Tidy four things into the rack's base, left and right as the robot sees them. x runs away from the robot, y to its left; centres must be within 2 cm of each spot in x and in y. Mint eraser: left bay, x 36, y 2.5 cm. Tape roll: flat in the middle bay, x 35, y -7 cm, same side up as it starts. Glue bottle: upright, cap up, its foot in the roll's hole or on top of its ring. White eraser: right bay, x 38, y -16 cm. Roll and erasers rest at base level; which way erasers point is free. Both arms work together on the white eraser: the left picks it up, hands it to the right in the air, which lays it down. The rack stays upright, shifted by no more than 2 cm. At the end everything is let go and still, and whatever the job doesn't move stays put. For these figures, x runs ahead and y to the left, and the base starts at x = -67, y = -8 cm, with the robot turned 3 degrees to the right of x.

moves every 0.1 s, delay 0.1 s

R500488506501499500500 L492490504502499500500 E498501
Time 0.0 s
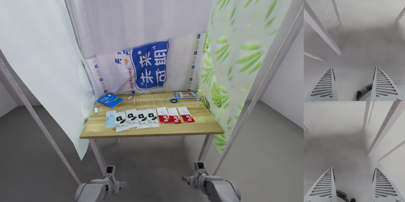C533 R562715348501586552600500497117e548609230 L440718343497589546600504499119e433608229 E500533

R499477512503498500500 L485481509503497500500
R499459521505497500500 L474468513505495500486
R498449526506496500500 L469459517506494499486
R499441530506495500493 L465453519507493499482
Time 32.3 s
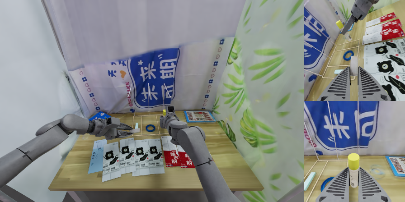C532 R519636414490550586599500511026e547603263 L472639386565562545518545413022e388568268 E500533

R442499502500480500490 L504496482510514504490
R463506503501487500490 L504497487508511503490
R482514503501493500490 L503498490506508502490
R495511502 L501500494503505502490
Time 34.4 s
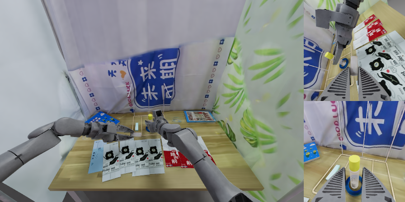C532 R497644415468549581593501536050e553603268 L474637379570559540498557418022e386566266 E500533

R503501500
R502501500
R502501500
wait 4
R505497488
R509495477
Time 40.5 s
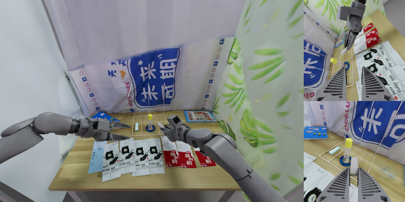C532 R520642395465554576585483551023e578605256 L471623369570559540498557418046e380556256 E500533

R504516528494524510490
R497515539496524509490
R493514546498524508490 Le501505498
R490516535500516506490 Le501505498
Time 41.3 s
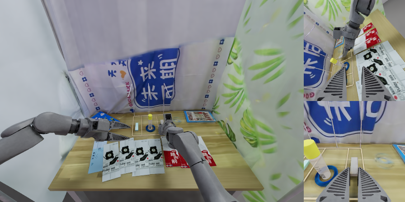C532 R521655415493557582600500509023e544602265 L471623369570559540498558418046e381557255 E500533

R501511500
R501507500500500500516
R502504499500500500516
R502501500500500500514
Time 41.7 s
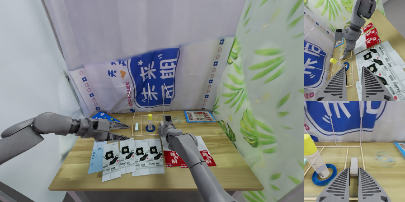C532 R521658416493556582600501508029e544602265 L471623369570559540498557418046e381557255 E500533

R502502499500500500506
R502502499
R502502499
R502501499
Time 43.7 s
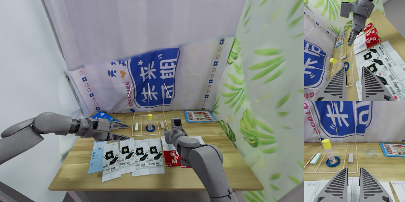C532 R527642390493556583600500508035e548607242 L471623369570559540498557418046e381557255 E500533

R498501498
R498500499
R497501499
R499500499
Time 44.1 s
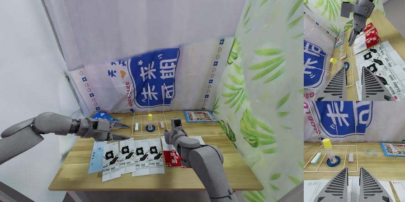C532 R527642389493556582600500508035e548607242 L471623369570559540498557418046e381557255 E500533

hold
hold
hold
hold
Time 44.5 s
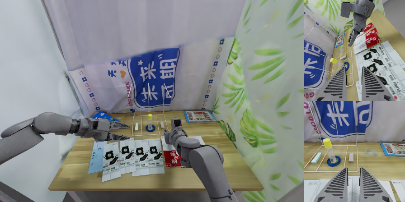C532 R527642389493556582600501508035e548607242 L471623369570559540498557418046e381557255 E500533

hold
hold
hold
hold
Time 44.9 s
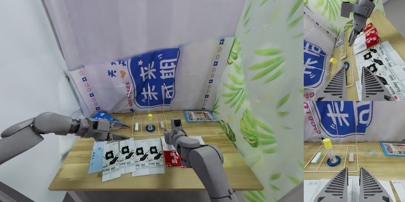C532 R527642389493556582600501508035e548607242 L471623369570559540498557418046e381557255 E500533

hold
hold
hold
hold
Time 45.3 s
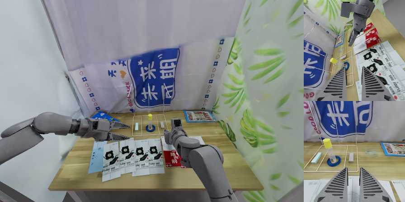C532 R527642389493556582600501508035e548607242 L471623369570559540498557418046e381557255 E500533

done
